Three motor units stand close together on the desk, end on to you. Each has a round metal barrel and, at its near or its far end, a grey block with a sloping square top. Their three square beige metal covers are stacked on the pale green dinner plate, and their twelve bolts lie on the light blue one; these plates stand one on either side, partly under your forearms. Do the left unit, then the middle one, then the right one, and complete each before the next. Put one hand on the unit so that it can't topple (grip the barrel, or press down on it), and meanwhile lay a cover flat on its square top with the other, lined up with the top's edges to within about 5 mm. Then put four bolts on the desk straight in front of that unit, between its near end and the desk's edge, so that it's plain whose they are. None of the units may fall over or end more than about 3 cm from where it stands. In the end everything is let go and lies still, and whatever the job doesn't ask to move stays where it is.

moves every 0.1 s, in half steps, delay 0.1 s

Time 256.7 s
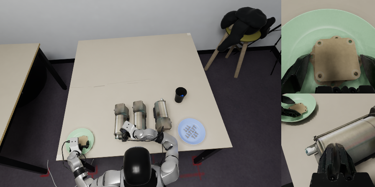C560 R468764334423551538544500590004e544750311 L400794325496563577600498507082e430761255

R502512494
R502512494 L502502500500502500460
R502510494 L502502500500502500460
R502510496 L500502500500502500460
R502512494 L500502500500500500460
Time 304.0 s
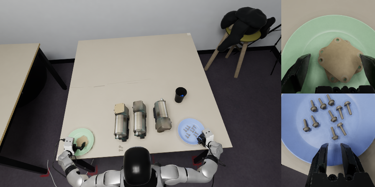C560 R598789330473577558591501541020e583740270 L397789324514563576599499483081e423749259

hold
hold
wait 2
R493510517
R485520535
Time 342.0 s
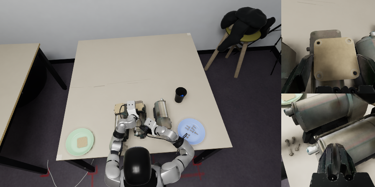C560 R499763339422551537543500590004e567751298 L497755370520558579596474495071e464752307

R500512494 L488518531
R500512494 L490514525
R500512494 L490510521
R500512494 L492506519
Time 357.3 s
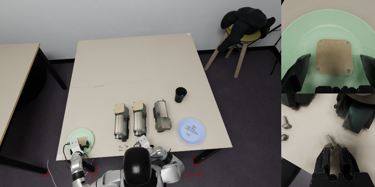C560 R500794320466575556585499552011e554771283 L400790322480564575597499526081e428755248

R474510494
R478506494500496502514
R485500493500496502509
R487496493502496502506
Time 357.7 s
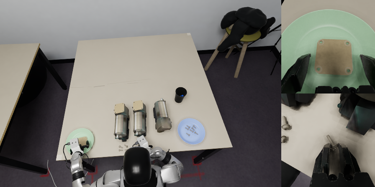C560 R499796321466576556585499552020e553772282 L400790322480564575597499526081e428755248

R485496493502494502500
R485496493502494502500
R487496493
R490496495
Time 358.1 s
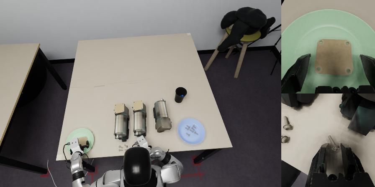C560 R498796320466575556585499553020e553772283 L400790322480564575597499526081e428755248

R492496495
R496498498
hold
hold
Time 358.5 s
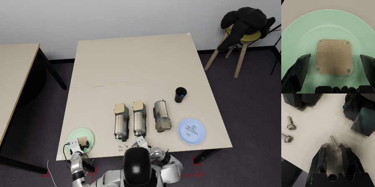C560 R497795320464575556584499554020e553772283 L400790322480564575597499526081e428755248

hold
R518482503
R536462505
R558458505498498502500
R568464503
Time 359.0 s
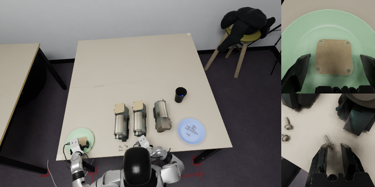C560 R502792321465575557584498554020e556770283 L400790322480564575597499526081e428755248

R574470504498496502506
R570472505498496504506
R572474508
R573476510498498504500
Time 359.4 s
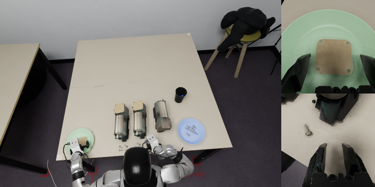C560 R517787321464576555583499556025e569762279 L400790322480564575597499526081e428755248

R577478512
R581478516502498502500
R585478521
R586478525506500498500
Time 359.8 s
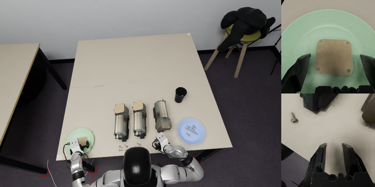C560 R528785321461577551581502559025e577755272 L400790322480564575597499526081e428755248

R588480529506502498500
R590482529506504498500
R592482529506504498500
R592482529506504498500
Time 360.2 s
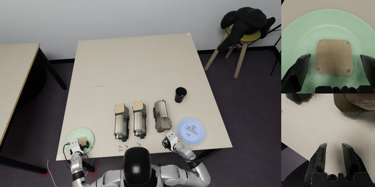C560 R544784323460577550581503559025e581746264 L400790322480564575597499526081e428755248

R594484531508502497500
R594488529506502496500
R594490529506504496500
R594492527504504496500
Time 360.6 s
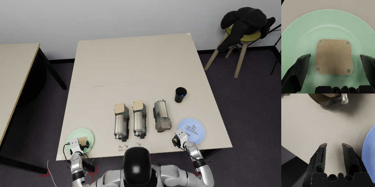C560 R558783326460576551581503559025e583742262 L400790322480564575597499526081e428755248

R596496526504504496500
R596500524502504496500
R567498517502504496500
R561502515502504496500
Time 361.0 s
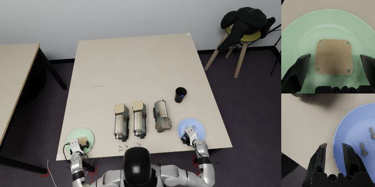C560 R571784330461576552581502558025e583740263 L400790322480564575597499526081e428755248

R557504513
R563502515502506496500
R545500510500504496500
R540502507500504496500
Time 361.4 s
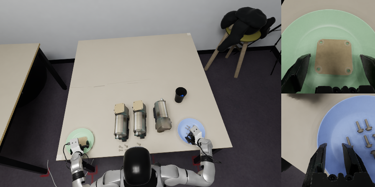C560 R578785331461576552582502558025e583741266 L400790322480564575597499526081e428755248

R536504507
R536506507502504496500
R532504505502504496500
R530504502
